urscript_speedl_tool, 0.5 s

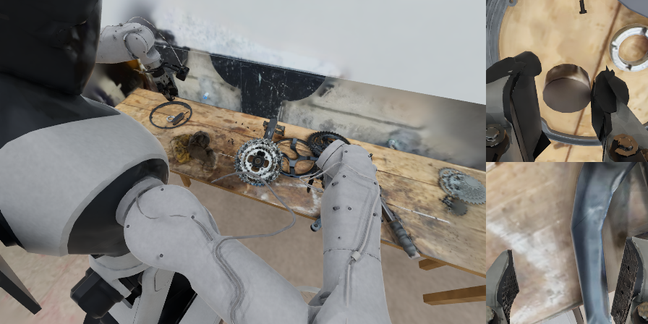R 289 588 327, 29 92 25, 64 1 -77, 58. L -336 569 826, 21 98 -2, -8 0 -100, 25. Camera 658, -1 79 61, 100 1 0

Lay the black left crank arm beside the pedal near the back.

speedl(in_tool([0.001, 0.016, 0.014, -0.01, 0.00, 0.00]), a=5) # right
rq_move(131) # right
speedl(in_tool([0.001, -0.002, 0.000, 0.00, 0.01, 0.00]), a=5) # left
rq_move(255) # left
